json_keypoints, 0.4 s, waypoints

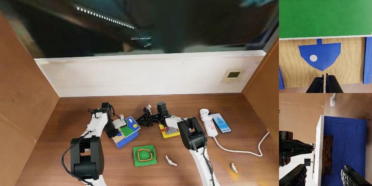R 445 96 76, -17 98 -12, 13 -10 -99, 39. L 347 249 97, 6 -14 -99, -86 -51 2, 0. Camera -49 68 882, 69 2 -72, 0 -100 -3
{"right": {"points": [465.6, -20.8, 90.4, 441.1, 99.4, 104.7, 449.0, 93.5, 46.4]}, "left": {"points": [340.2, 265.8, 215.4, 338.5, 243.5, 97.1, 355.7, 253.7, 96.6]}}

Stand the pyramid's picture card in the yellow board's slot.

{"right": {"points": [457.7, -3.3, 69.9, 435.0, 117.0, 87.2, 435.7, 110.9, 27.8]}, "left": {"points": [340.6, 267.5, 228.9, 343.1, 246.1, 110.4, 360.2, 256.4, 110.6]}}
